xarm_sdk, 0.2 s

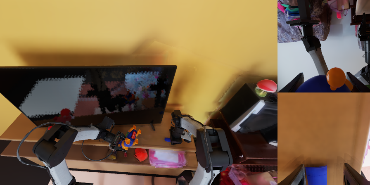R 307 -264 19, -5 5 -100, -100 5 5, 46. L 215 38 101, -31 -92 -22, 94 -34 9, 51. Camera -57 -34 836, 70 3 -71, 6 -100 2
right.set_servo_cartesian([307.4, -263.7, 19.0, 177.2, 2.8, -93.0])
right.set_gripper_position(401)
left.set_servo_cartesian([215.0, 37.6, 101.4, 157.6, 76.5, 48.3])
left.set_gripper_position(443)

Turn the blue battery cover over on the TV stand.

right.set_servo_cartesian([317.6, -246.8, 39.3, 179.8, 0.2, -94.0])
right.set_gripper_position(410)
left.set_servo_cartesian([214.9, 37.6, 101.4, 157.6, 76.4, 48.3])
left.set_gripper_position(121)
